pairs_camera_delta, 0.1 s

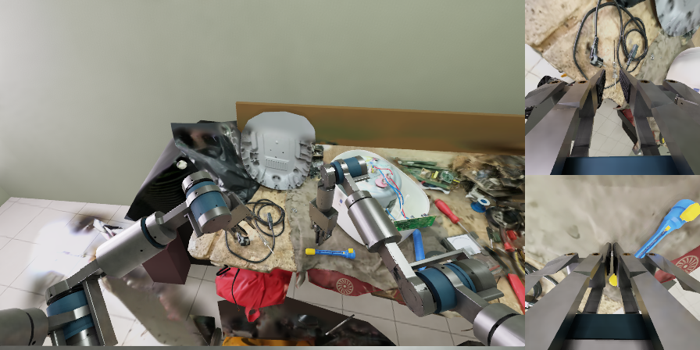R 206 238 901, 11 67 74, 58 56 -59, 4. L -45 170 792, 22 43 88, 79 -61 10, 23. Base. Camera 808, 0 -73 -68

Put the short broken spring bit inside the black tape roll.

R: position x=-1 y=-9 z=-10 grip=-3 | L: position x=+0 y=+0 z=+0 rotation rx=+0.0 ry=+0.0 rz=-0.1 grip=+2 | base forward=+0 left=+0 turn_left=+0.0
